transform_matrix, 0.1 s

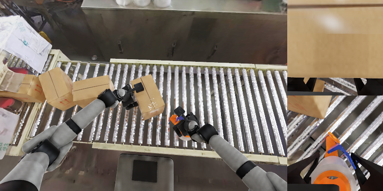R 383 -204 34, 33 28 -90, 66 -75 1, 89. L 493 62 88, 19 -41 -89, -91 -42 0, 80. Camera 200 -41 848, 39 6 -92, 6 -100 -4
right matrix: 0.679 0.656 0.329 0.383 0.595 -0.755 0.277 -0.204 0.430 0.008 -0.903 0.034; gripper: 0.089
left matrix: 0.375 -0.908 0.185 0.493 -0.811 -0.418 -0.409 0.062 0.449 0.003 -0.894 0.088; gripper: 0.080

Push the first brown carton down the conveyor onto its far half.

right matrix: 0.680 0.656 0.329 0.383 0.595 -0.755 0.276 -0.204 0.429 0.008 -0.903 0.035; gripper: 0.090
left matrix: 0.229 -0.957 0.180 0.523 -0.847 -0.287 -0.448 0.022 0.480 -0.049 -0.876 0.103
